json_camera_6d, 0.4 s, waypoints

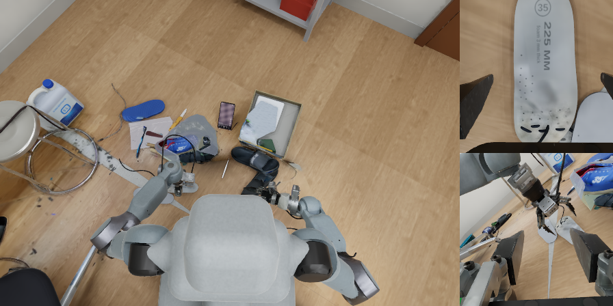R 67 180 1255, -96 -19 22, 29 -51 81, 46. L -255 174 1464, -1 31 95, -12 94 -31, 97. Camera 1496, 1 -30 -95
{"right": {"position": [0.067, 0.180, 1.255], "rotation": [0.045, -0.841, -0.539, 0.292, -0.505, 0.812], "gripper": 0.046}, "left": {"position": [-0.255, 0.174, 1.464], "rotation": [0.992, 0.119, -0.030, -0.123, 0.944, -0.306], "gripper": 0.097}}

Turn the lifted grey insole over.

{"right": {"position": [0.067, 0.179, 1.254], "rotation": [0.045, -0.841, -0.539, 0.293, -0.505, 0.812], "gripper": 0.046}, "left": {"position": [-0.257, 0.187, 1.500], "rotation": [0.996, 0.090, -0.022, -0.092, 0.947, -0.307], "gripper": 0.098}}
